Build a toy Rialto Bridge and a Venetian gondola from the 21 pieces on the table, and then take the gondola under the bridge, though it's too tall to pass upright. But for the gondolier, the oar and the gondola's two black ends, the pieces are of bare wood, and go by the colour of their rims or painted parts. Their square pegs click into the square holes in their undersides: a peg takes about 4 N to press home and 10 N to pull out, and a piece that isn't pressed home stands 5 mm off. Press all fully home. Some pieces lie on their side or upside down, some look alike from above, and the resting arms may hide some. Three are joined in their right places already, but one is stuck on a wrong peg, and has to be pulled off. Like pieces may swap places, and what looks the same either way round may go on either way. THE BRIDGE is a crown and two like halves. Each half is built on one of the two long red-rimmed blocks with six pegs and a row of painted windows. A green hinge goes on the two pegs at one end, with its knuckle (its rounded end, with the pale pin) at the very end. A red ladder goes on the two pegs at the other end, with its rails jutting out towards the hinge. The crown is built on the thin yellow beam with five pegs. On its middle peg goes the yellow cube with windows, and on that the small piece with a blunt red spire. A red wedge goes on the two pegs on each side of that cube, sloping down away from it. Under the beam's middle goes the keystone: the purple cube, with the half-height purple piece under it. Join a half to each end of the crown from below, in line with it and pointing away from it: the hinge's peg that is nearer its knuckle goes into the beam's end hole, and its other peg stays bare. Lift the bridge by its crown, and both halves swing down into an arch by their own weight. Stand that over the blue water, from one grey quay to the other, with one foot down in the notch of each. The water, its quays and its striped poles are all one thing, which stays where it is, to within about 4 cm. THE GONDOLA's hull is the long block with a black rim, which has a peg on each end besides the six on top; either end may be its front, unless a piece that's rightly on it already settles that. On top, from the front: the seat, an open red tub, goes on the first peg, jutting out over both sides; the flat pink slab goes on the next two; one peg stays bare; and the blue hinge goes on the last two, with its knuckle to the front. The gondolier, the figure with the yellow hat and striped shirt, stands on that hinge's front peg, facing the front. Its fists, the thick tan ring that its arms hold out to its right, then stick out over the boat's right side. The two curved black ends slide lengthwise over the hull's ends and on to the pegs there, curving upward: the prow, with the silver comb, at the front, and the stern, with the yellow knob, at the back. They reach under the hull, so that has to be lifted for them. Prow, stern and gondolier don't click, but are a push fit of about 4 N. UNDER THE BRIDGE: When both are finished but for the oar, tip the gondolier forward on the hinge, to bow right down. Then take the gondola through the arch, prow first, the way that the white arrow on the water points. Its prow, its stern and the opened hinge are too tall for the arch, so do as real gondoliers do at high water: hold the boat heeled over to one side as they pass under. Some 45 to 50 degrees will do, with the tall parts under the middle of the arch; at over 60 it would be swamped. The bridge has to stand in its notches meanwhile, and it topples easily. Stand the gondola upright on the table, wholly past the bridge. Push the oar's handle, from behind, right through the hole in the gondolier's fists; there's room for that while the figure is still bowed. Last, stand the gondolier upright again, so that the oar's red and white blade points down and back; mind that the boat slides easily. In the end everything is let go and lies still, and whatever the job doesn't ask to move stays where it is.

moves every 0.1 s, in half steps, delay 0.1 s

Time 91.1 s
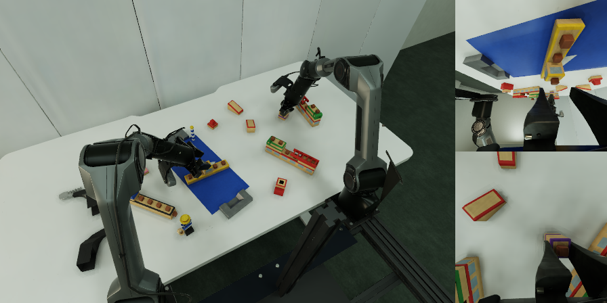C551 R560695461478596516562501578031 L482683390563571531454502589049

R516580433471496491490
R515578435473496492490
R516576438473496492490
R513566448479496493490
R510554457482498495490
R506534476490498497490
R499512493496500498490
R498504499500500500490
R498498504502500501490
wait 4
R500500500 L489500499501506507500
R500498500 L479500500502512513500
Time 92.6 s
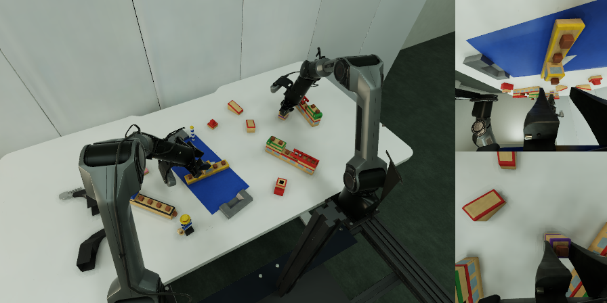C551 R559695461478596517562501578031 L482683390563571531454502589049

R501500498498500499519 L454502500506528526509
R501500498498500499519 L434502500508538536509
R502492496498500499516 L411502499509554550500
R505486496 L396504498510562558500
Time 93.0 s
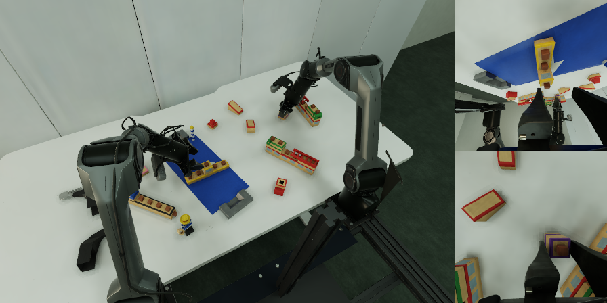C551 R559695461478596517562501578048 L473683391554581523473491596058

R507470492 L388504496509568562500
R513454489 L384504496510570565500
R516440488 L383504498511572568500
R518440485 L382504499511572568500
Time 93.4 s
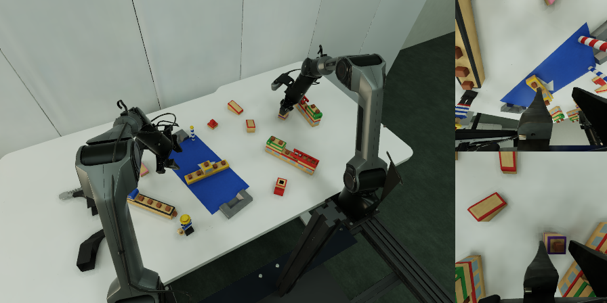C551 R560690461477596518562501578048 L455683391530595512516483597058

R515452485 L381504501512572566500
R513462489 L380502503512572566500
R509478491 L389504508512566561500
R507486495 L397504514512562557500
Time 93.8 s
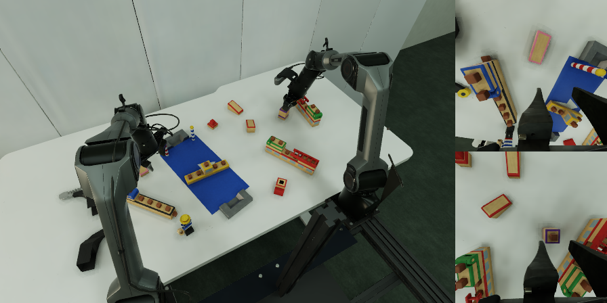C551 R561685459477596516562502578048 L438685390500600510556492582058

R506488497 L423508512511548542500
R506488497 L440510513511536531500
R506488497 L466510511508520518500
R506490497 L481508510506512510500
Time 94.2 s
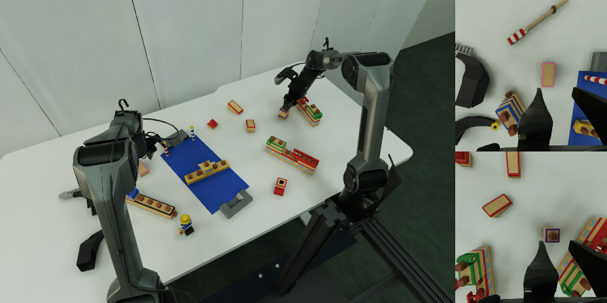C551 R561685459477596516562502578048 L428687391485598515573501569058

R506490497 L492506507504506505500
R506490497 L496506503
R506490497 L497504501
R506490497
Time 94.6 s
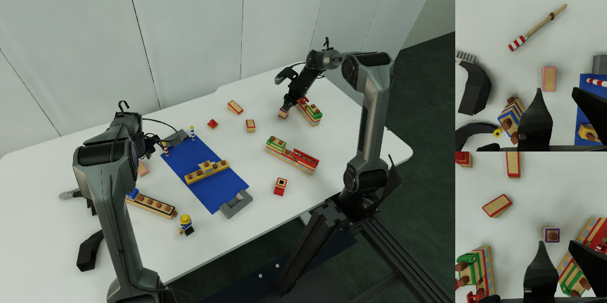C551 R561685459477596516562502578048 L427687391483597517574502567058

R506490497
R506490497 L497502501
R506490497
R504492497
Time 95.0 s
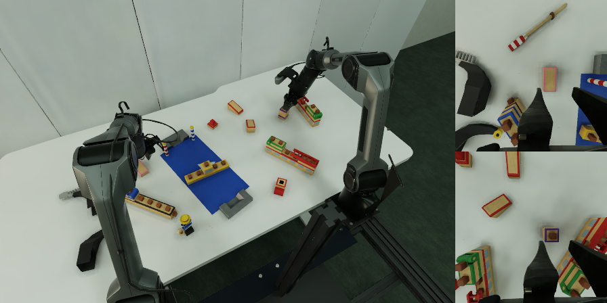C551 R562684459477596517562501578048 L427688391483597517575502566058

R503494499
hold
hold
hold
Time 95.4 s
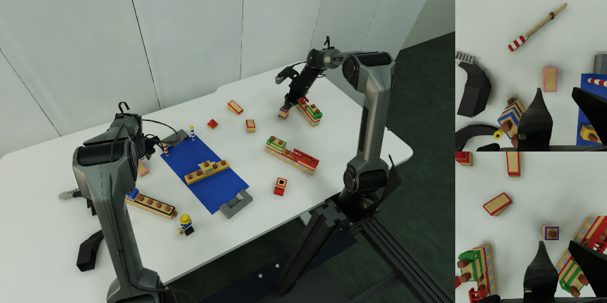C551 R562684459478596516562501578048 L427688391483597517575502566058

hold
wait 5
L498504504
L498510504
L496524507
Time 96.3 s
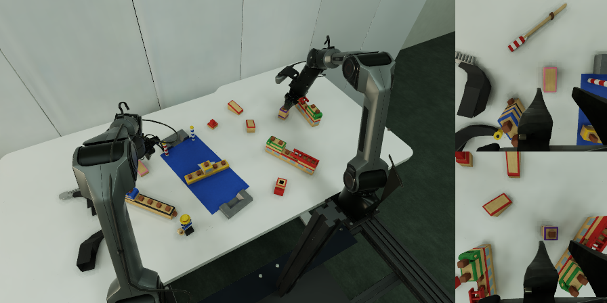C551 R562683459478596516562501578048 L426688392483597518575501566058

L494540511
L492554511
L491558513
L491550516
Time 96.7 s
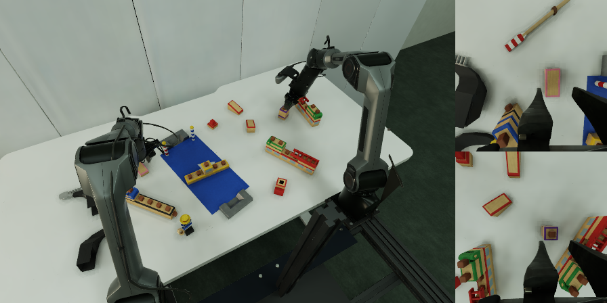C551 R562683459478596516562501578048 L426694392483597517576502566058

L491540516
L495526513
L496516511
L498510508503498499460
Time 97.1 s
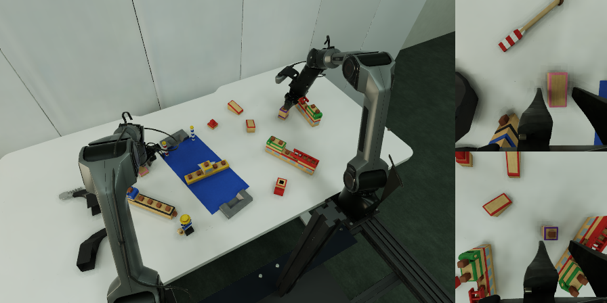C551 R562683459478596516562501578048 L425700393483597517576502565058

L498506508503498499460
L499506506501498498460
L499506502500498500471
L501506503500498500471
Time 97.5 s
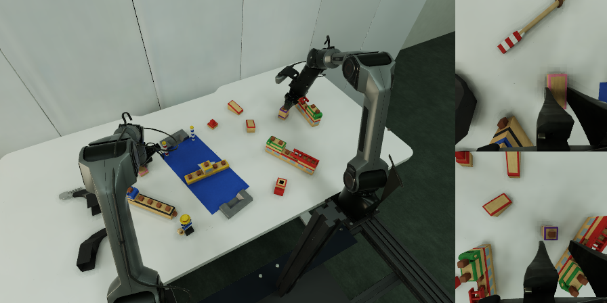C551 R562683459478596516562501578048 L424700394483597518576501565030

L501506503498498499471
L502496501
L502486501
L506460489499494497490
L511432481501490498490
L520406456501482498490
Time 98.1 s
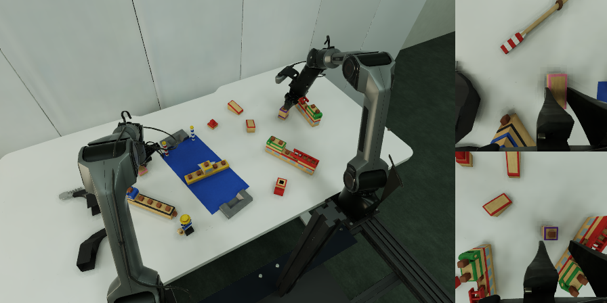C551 R562683459478596516562501578048 L424697393482597518576502565030

L529394434499474497490
L543404405497466496490
L551416389496460498490
L555456375495456497490
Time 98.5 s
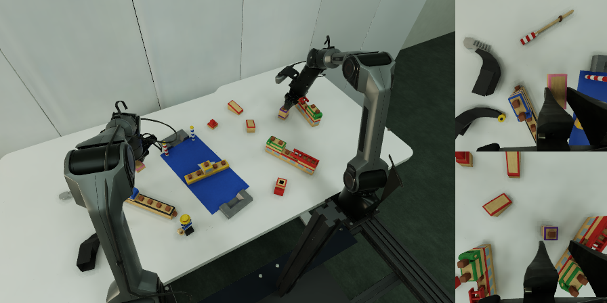C551 R562683459478596516562501578048 L429678381480597516564500577030

L556488369496452498490
L554528381496456498490
L548552399498460499490
L540558435500472500490
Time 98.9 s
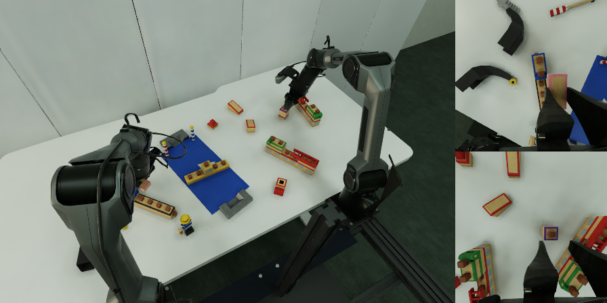C551 R562683459478596516562501578048 L436678362477597509546502589030

L533554461503480499490
L522536485503488499490
L516524495502494501490
L511516497
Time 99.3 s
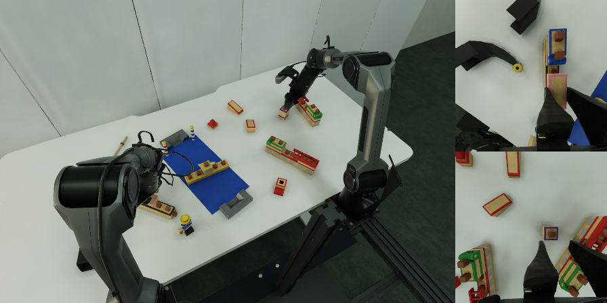C551 R562683459478596516562501578048 L441685356476597509536501593030

L506512497
L505510496
L505510496
L505510496
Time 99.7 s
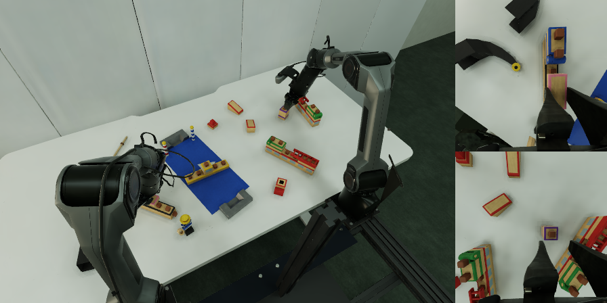C551 R562683459478596516562501578048 L441685356475597509536500593030

L505508496
L505508496
L505508496
L505508496
L505508496
L503506495
L502504496
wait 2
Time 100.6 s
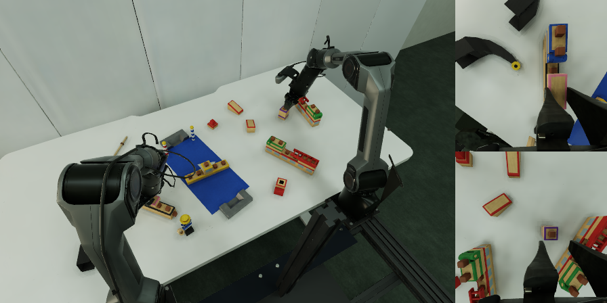C551 R562683459478596516562501578048 L442686356476597508536501593030

L504504497
L505506498
L511510497499502497490
L514512496
L514512496
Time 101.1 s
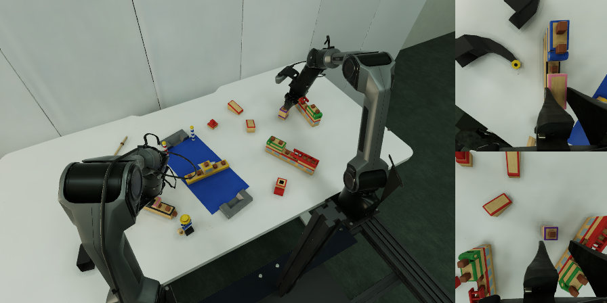C551 R562683459478596516562501578048 L443687355476597508536502593030

L513510498
L507506499
L503504499
hold
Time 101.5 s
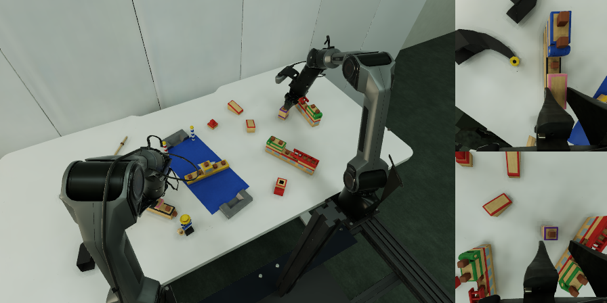C551 R562683459478596516562501578048 L444688355476597508536501593030

hold
L500504500
L502506501
L503512499498500499490
L504514497
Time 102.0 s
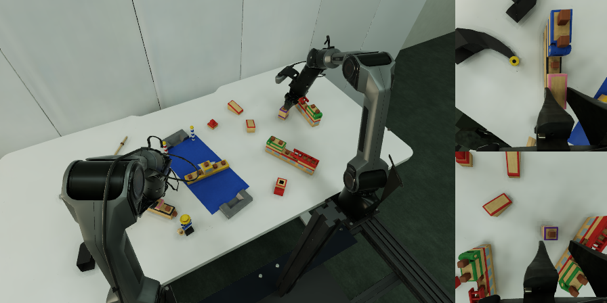C551 R562683459478596516562501578048 L445689355477597507536502593030

L505514496
L505514496497500496490
L505512498
L504512500
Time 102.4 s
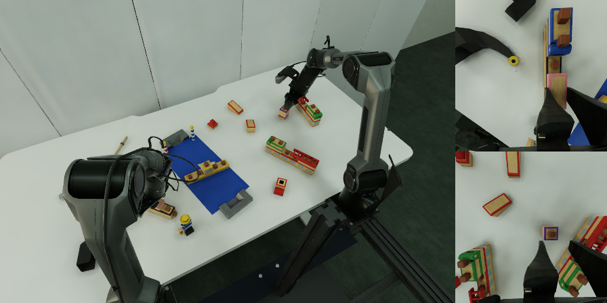C551 R562683459478596516562501578048 L445689355476597508537501593030

L505512503
L505512503499500497490
L504508505
L504500509
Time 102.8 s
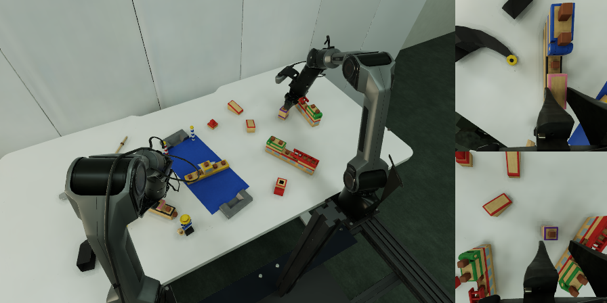C551 R562683459478596516562501578048 L445691355477597507537502593030

L505500507
L504500509
L502504505
L502508501
L501516494498498499490
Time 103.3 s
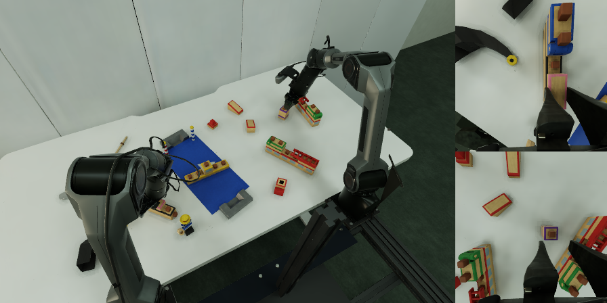C551 R562683459478596516562501578048 L445691355477597507537502593030

L501526485495498497490
L501532478492496498490
L501538469489496499490
L501540460486496497490
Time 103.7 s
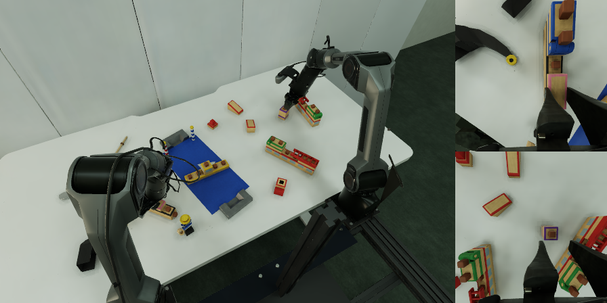C551 R562683459478596516562501578048 L445692355477597507537502593030

L503542454483496498490
L504544452483496498490
L503546449481496497490
L503546449481496497490
L504544452481496497490
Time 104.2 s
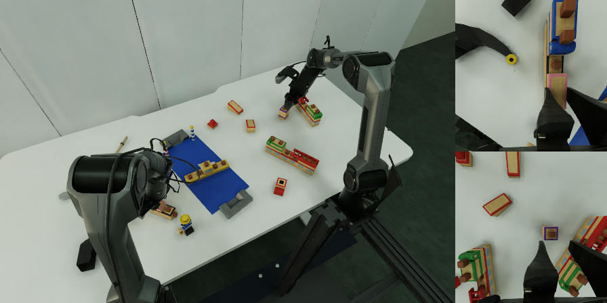C551 R562683459478596516562501578048 L445692355477597507537502593030

L503536461486496497490
L501530469488498498490
L500518484494498499490
L499508497498500499490
L499504502500500500490
L498502504502500501490
L498502504
L498502504
L496502503
L496502503
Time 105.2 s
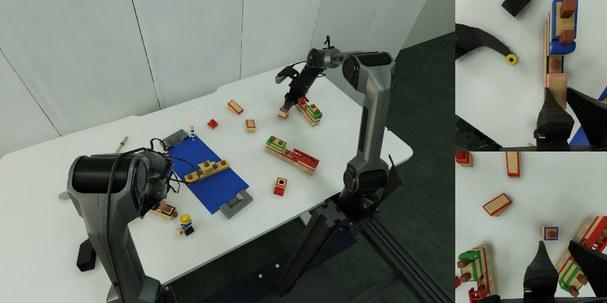C551 R562683459478596516562501578048 L445692355477597507537502593030

L498502504
L498502504
L498502504
L498502504
L496502503
L498502504
R491502495500506500500 L500502500
R481502492500512500500 L501500498
R459502482500526500509 L501500498498500499521
R440504476500534500509 L501500498498500499521
R421504468502546501500 L501494498500500500517
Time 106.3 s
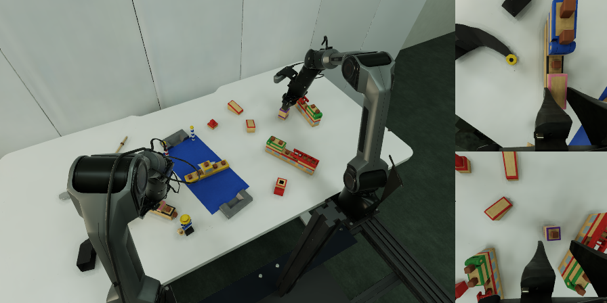C551 R558683457480596518571502570056 L445692355476597507537502593048

R412504465502552501500 L503484499
R410502464501558503500 L508468498
R410502464501558503500 L513450498
R411502463501560503500 L515440494
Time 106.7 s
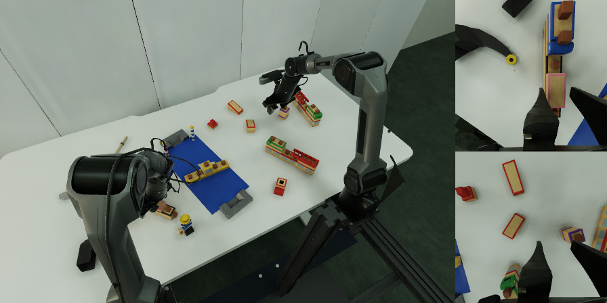C551 R546683452486597521587501549057 L446690355476597508537501593050

R411502463502560501500 L515436494
R415506467500556500500 L514446496
R421514468498552499500 L511458497
R441524475498540499500 L508472498
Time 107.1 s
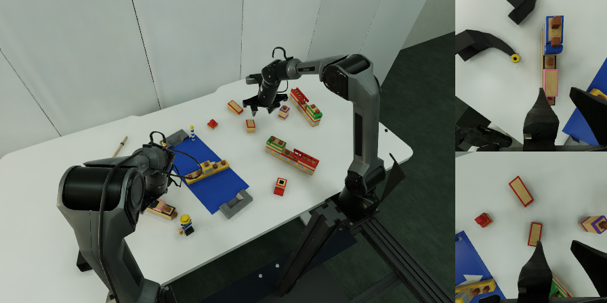C551 R532683447494596526598501518057 L447683354476597508536501593050

R458528481498530499500 L504482500
R478528490498516499500 L504486500
R489526496499508497500 L504488502
R495518497 L504488502
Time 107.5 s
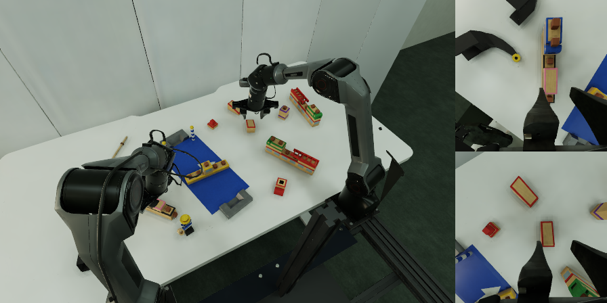C551 R525685445498596526600502501057 L448681354476597507536502593050

R495514497 L504488502
R493510496 L504488502
R493510496 L504488502
R493510496 L504490500
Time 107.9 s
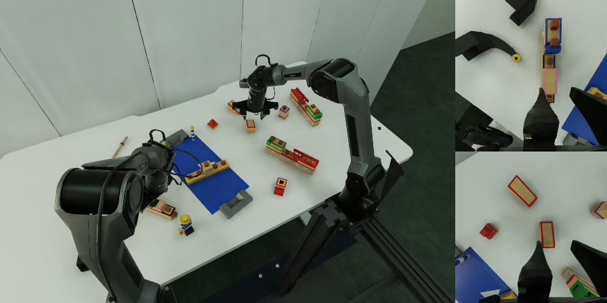C551 R526686445499596526600501500057 L448681354476597508537502593050

R493508496 L503492499
R493508496 L502496501
R495508497
R496506498
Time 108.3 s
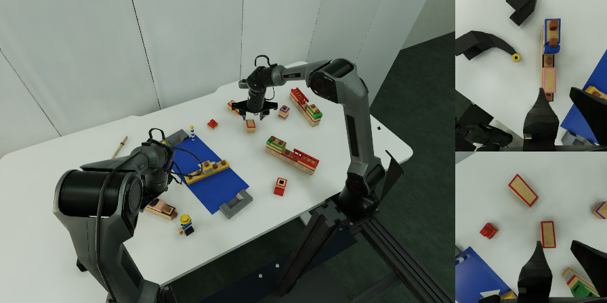C551 R525687445499596526600501500057 L448680354477597508536501593050

R496506498
R496506498
R496506498
R496506498
R496504498
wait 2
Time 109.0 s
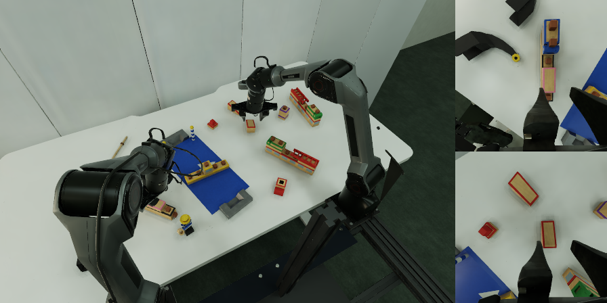C551 R525688444500597526600500501057 L448680354477597508537501593050

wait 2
R499506502 L488492498501498498500
R498512504 L473486495504496497500
R498526508 L440468488507488495500
R499536511500498500500 L415456481510482494500
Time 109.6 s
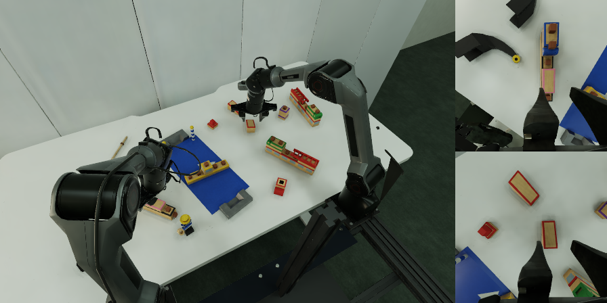C551 R525689444500597526600500501057 L445677354478597510535498594050

R500546513 L400448475511480492500
R499552518 L397448471509480491500
R500546516 L419460476507484495500
R502536517501500503500 L440468485506490497500
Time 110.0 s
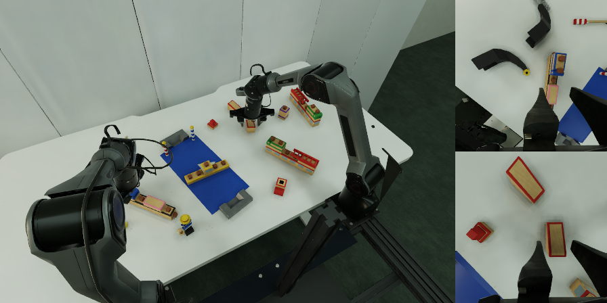C551 R523697445500597526600500503057 L430669351480597513525492597050

R504522514 L467484493504494497500
R504512514 L483492498
R506506510502502501460 L494498499
R505502507500502500460 L496500500
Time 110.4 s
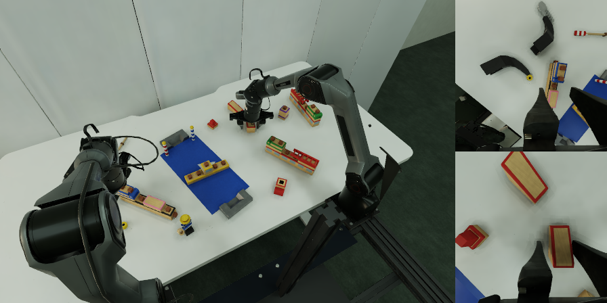C551 R523701446499597526600500503050 L425666350481597514522490597050

R506500506500502500460 L496500500
R506500506500500500469 L496500500
R507500504500500500469 L496500500
R507500504500502500470 L494500499
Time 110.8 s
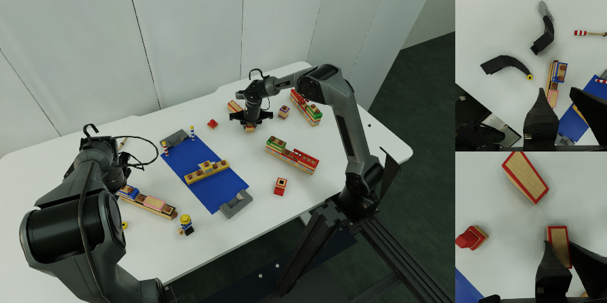C551 R523701447499597526600500504031 L425666350481597514521490597050

R507492504 L496500500
R505482503500500500490
R495466488500488500490
R483448473500476500490
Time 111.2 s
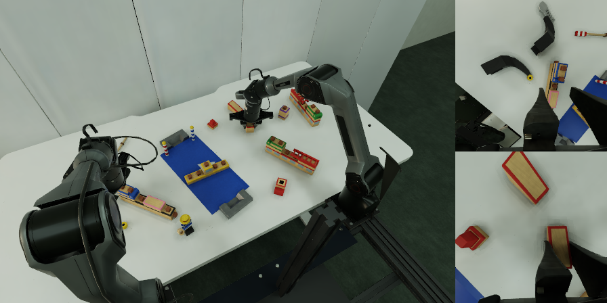C551 R523700447498596526600501504031 L425666350481597514521490597050

R460438444500452500490
R440436417498434499490
R425444395497418496490
R416450386499410497490
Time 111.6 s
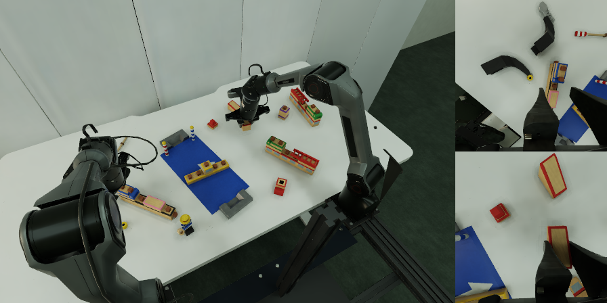C551 R516691439491596526595500531031 L425666350481597514521490597050

R415458381499404497490
R415462381498402499490
R415466381498402499490
R415466381498404499490
